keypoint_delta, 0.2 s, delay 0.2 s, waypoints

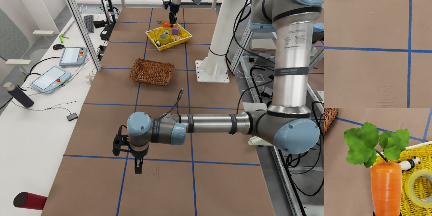R 73 768 1435, -18 98 -9, -26 4 96, 30. L -110 764 241, -10 99 -8, 0 8 100, 88. Camera 1003, -1 82 58, 100 1 0

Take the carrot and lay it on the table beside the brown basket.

R457434423483496513488492451
